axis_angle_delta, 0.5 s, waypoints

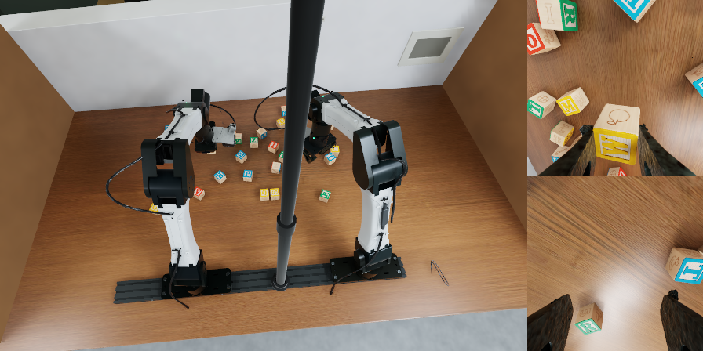R 372 -155 97, 0 0 -100, 56 -83 0, 56. L 448 202 97, 24 -3 -97, -97 3 -25, 32. Camera -172 47 920, 51 -2 -86, -8 -100 -2

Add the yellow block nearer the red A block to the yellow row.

right position: 6.2 -9.3 -0.4; rotation: 0.02 -0.02 -1.00 41.4; gripper: 5.6
left position: -13.6 -10.2 0.1; rotation: -0.09 0.25 0.96 2.5; gripper: 1.2
